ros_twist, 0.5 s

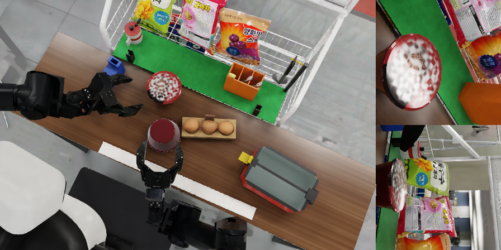R 360 -115 120, 95 33 0, 33 -95 0, 92. L 476 15 112, 62 -51 -59, -63 -77 -1, 92. Camera 175 -279 1249, 22 9 -97, 39 -92 0

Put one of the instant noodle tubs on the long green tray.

right_twist: {linear: {x: 0.000, y: 0.000, z: 0.000}, angular: {x: 0.00, y: 0.00, z: 0.00}}
right_gripper: {position: 0.091}
left_twist: {linear: {x: -0.008, y: -0.008, z: -0.011}, angular: {x: -0.01, y: -0.01, z: -0.03}}
left_gripper: {position: 0.092}
